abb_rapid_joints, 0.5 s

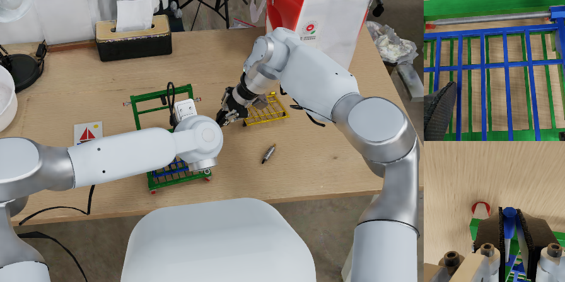R joints 36 69 -89 41 -131 -2 68, 694 -103 68, 9 45 -89, -98 -14 -17, 9. L joints -36 -75 77 -86 -149 0 -72, 624 2 71, 57 10 -82, 16 -99 -1, 80. Camera -122 22 1037, 62 -8 -78, -13 -99 0
T_ROB_R: MoveAbsJ [35.5,69.4,-88.9,40.8,-130.7,-2.2,68.3], vmax, fine, tool0;
T_ROB_R: g_MoveTo 8.7;
T_ROB_L: MoveAbsJ [-35.5,-75.0,77.0,-86.1,-149.2,0.1,-72.0], vmax, fine, tool0;
T_ROB_L: g_MoveTo 80.3;

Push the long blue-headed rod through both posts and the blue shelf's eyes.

T_ROB_R: MoveAbsJ [35.7,70.2,-88.7,41.9,-130.6,-0.8,67.4], vmax, fine, tool0;
T_ROB_R: g_MoveTo 0.0;
T_ROB_L: MoveAbsJ [-35.5,-75.0,77.0,-86.1,-149.2,0.2,-72.0], vmax, fine, tool0;
T_ROB_L: g_MoveTo 39.8;
